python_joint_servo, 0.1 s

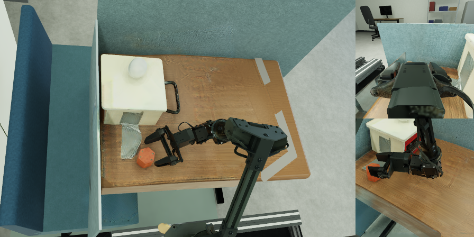R joints -11 39 25 -120 -96 22, 246 93 60, -32 94 -13, 95 32 -1, 56. Camera -6 251 788, 41 -27 -87, -10 -96 25
arm.servo_j([-0.188, 0.684, 0.439, -2.093, -1.674, 0.381])
arm.gripper.move(0.056)

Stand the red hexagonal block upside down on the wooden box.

arm.servo_j([-0.178, 0.722, 0.425, -2.089, -1.663, 0.346])
